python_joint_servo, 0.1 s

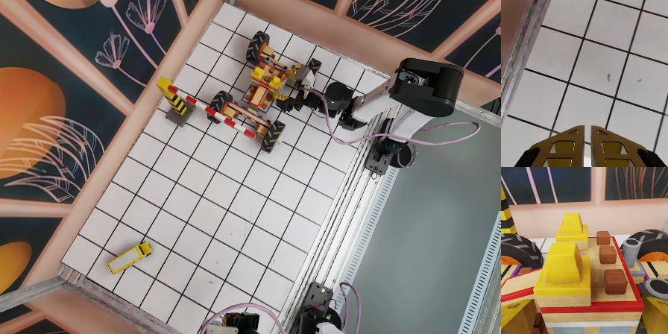R joints 4 99 19 73 8 1, 401 -292 125, 99 -5 -12, -5 -100 -1, 75. L joints 18 55 51 -52 1 1, 238 381 183, 53 17 -83, 29 -96 -1, 0. Camera 302 123 924, 8 -16 -98, -89 -46 0
right.servo_j([0.077, 1.721, 0.336, 1.277, 0.143, 0.026])
right.gripper.move(0.075)
left.servo_j([0.316, 0.960, 0.892, -0.909, 0.016, 0.025])
left.gripper.move(0.000)

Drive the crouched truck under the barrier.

right.servo_j([0.072, 1.719, 0.333, 1.277, 0.124, 0.024])
